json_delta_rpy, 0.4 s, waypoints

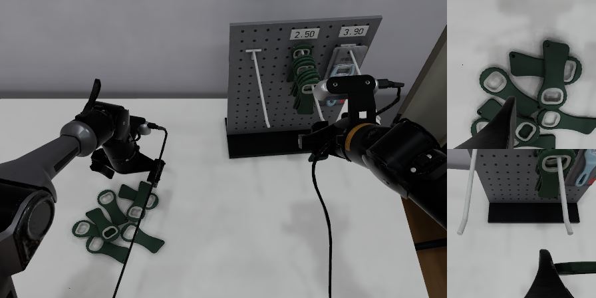R 362 -166 335, 66 6 -75, 9 -100 0, 45. L 399 217 110, 1 0 -100, -21 -98 0, 99. Camera 7 23 844, 53 -1 -84, -1 -100 1

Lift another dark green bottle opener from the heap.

{"right": {"position": {"x": 6.8, "y": 1.2, "z": -2.9}, "rotation": {"roll": -0.6, "pitch": 1.5, "yaw": 0.1}, "grip": 0.32}, "left": {"position": {"x": 0.3, "y": -0.7, "z": -14.7}, "rotation": {"roll": 0.1, "pitch": 0.1, "yaw": -0.5}, "grip": 0.58}}
